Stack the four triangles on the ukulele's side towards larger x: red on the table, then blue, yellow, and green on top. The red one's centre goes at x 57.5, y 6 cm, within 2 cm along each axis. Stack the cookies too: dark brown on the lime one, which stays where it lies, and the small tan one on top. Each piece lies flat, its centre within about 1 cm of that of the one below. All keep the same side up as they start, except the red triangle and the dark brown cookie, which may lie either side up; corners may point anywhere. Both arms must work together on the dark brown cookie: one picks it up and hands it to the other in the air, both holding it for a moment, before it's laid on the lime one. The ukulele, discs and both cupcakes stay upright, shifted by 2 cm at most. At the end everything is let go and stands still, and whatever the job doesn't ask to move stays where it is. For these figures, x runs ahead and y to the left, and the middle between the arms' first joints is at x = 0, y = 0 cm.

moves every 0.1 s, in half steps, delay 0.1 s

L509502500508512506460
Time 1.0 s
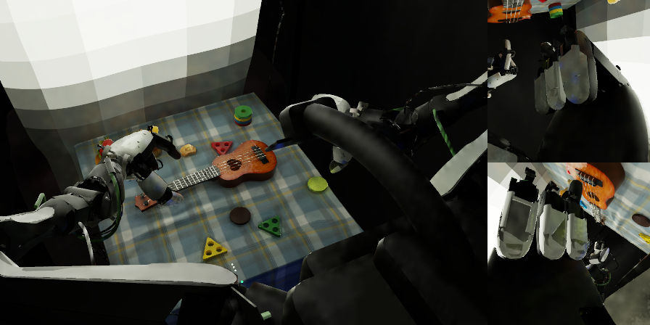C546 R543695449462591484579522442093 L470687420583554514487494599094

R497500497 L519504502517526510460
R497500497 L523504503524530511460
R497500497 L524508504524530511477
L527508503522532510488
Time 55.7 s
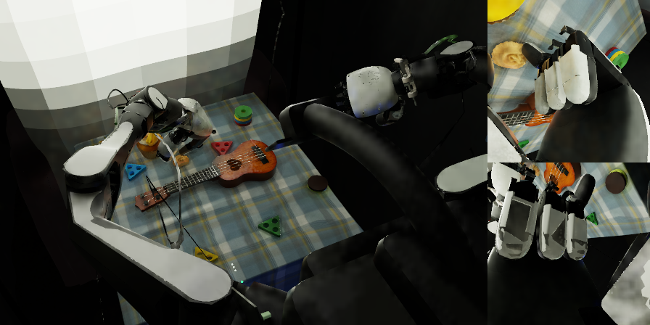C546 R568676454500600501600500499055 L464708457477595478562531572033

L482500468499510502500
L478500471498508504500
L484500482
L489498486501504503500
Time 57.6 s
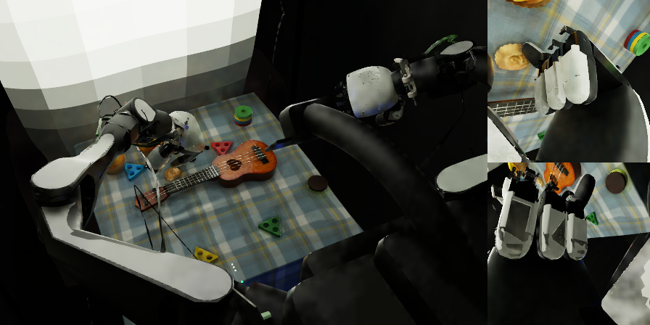C546 R568676454500600501600500499055 L460708447472594481568533566033

L511498481500504500500
L491500485
L471500487498502499500
L463500484
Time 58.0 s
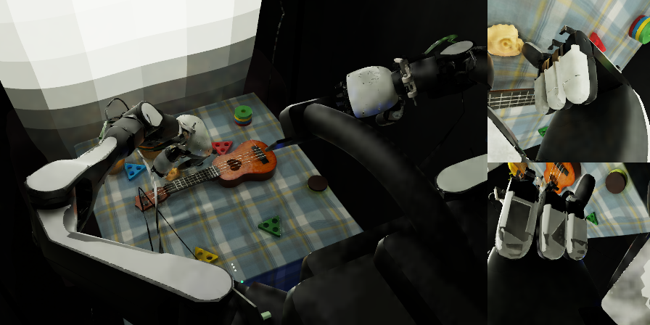C546 R568676454500600501600500499055 L464708445472594482570533563033

L463500484498500499500
L464500486498500499500
L471500487
L482500492
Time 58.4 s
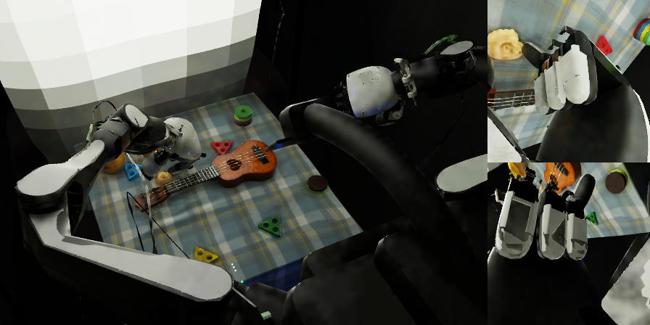C546 R568676454500600501600500499055 L458708442473594481571533562033

L485500493500500500500
L485500493
L484500493498502499500
L482500492
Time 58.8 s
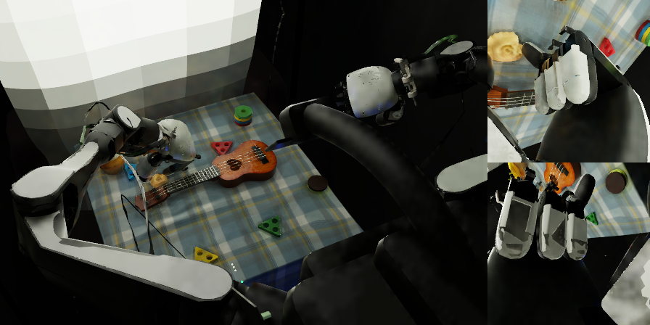C546 R568676454500600501600500499055 L456708441473594481572533562033

L483500495
L486500496
L492500499
hold
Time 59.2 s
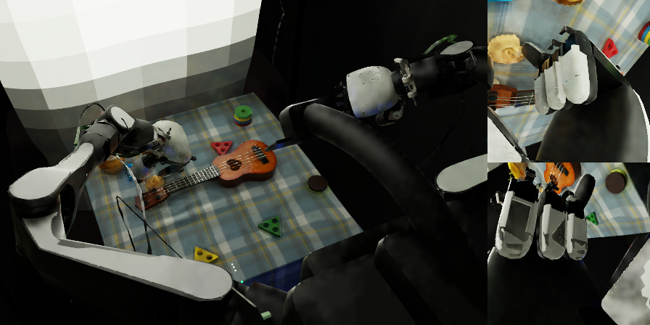C546 R568676454500600501600500499055 L453708440473594481572533561033

hold
hold
L504500500494498495500
L509500500487494490500
L506500496484490486500
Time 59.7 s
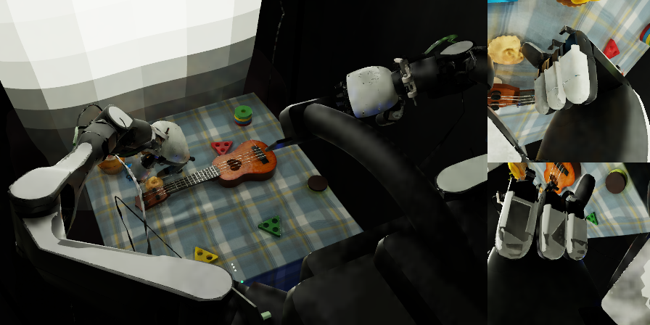C546 R568676454500600501600500499055 L453708439475594477572534561033

L508498497484490486500
L496498494492494492500
L487498494499496497500
L477500488500494500500
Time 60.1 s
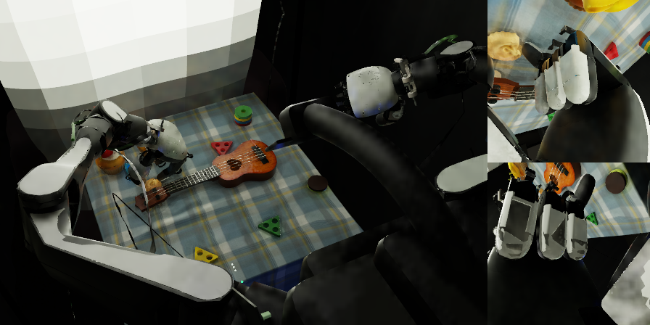C546 R568676454500600501600500499055 L453708437483594469571533563033

L467498485501494503500
L466500483501494503500
L470500484502494501500
L475500487
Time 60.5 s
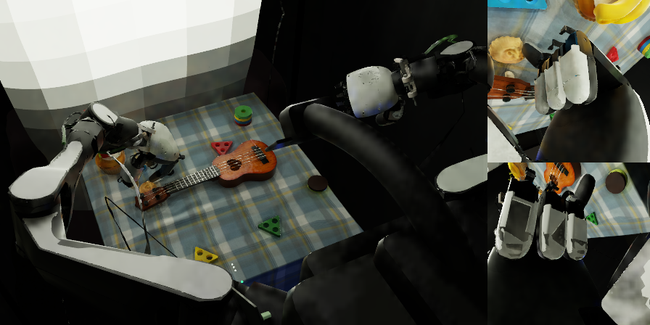C546 R568676454500600501600500499055 L448708435484594469568533565033

L484500491
L488500492499496502500
L490500493
L488500492
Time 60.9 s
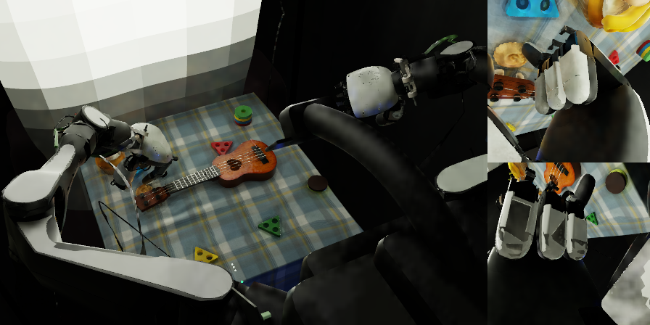C546 R568676454500600501600500499055 L445708434484594469567533567033

L484500491500496500500
L484500491
L492500494
L496500498
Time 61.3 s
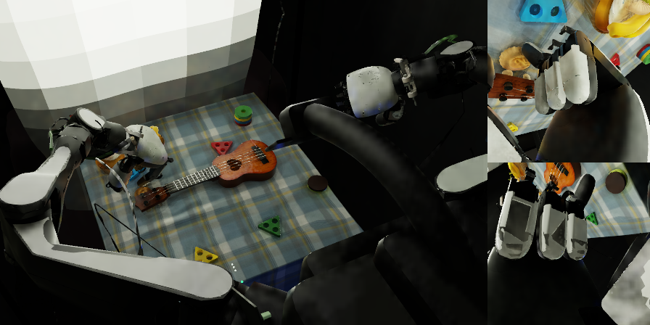C546 R568676454500600501600500499055 L443708432485594468565534568033

hold
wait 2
L506498505494500499500
L511498509486500498500
L517498510483500499500
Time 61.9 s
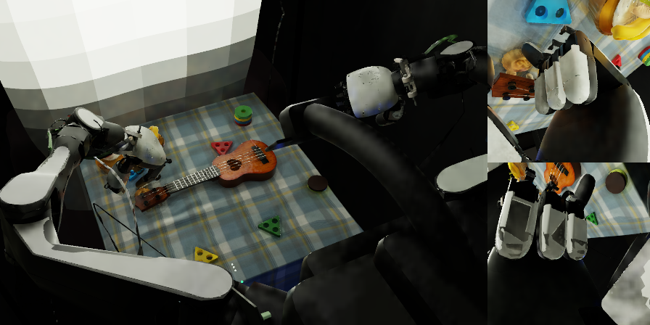C546 R568676454500600501600500499055 L442708431485592465565536567033

L528496510484500497500
L531496505482502496500
L530496502482502496500
L519498496483502499500
